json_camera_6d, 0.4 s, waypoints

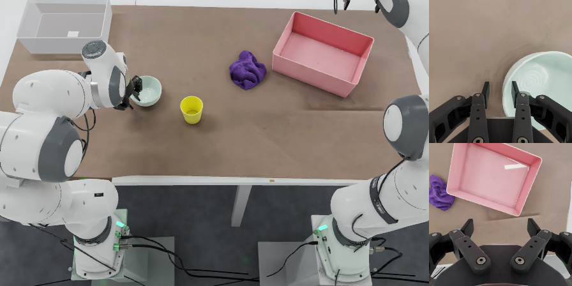R 428 -391 1050, 0 39 92, 99 12 -5, 88. L -290 -146 1287, 10 31 94, 62 -76 18, 36. Camera 1121, 1 -45 -89
{"right": {"position": [0.428, -0.391, 1.050], "rotation": [0.130, -0.913, 0.387, 0.992, 0.120, -0.049], "gripper": 0.088}, "left": {"position": [-0.290, -0.146, 1.287], "rotation": [-0.774, -0.571, 0.272, 0.625, -0.759, 0.184], "gripper": 0.036}}

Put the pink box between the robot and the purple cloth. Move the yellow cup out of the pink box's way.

{"right": {"position": [0.428, -0.391, 1.050], "rotation": [0.129, -0.913, 0.387, 0.992, 0.120, -0.049], "gripper": 0.088}, "left": {"position": [-0.288, -0.149, 1.285], "rotation": [-0.776, -0.568, 0.275, 0.622, -0.763, 0.179], "gripper": 0.036}}
